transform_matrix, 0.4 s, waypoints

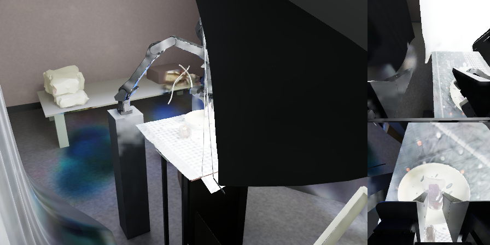R 297 58 60, -2 -2 -100, 87 50 -3, 16. L 355 250 295, 79 -1 -61, -1 -100 2, 86. Camera 1393 -681 570, -80 44 -40, 48 88 0
right matrix: -0.497 0.867 -0.024 0.297 0.868 0.497 -0.019 0.058 -0.004 -0.030 -1.000 0.060; gripper: 0.016
left matrix: 0.613 -0.006 0.790 0.355 0.009 -1.000 -0.015 0.250 0.790 0.016 -0.613 0.295; gripper: 0.086

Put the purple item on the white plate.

right matrix: -0.499 0.866 -0.025 0.297 0.866 0.499 -0.020 0.059 -0.005 -0.032 -0.999 0.060; gripper: 0.001
left matrix: 0.612 -0.005 0.791 0.355 0.010 -1.000 -0.014 0.250 0.791 0.017 -0.612 0.295
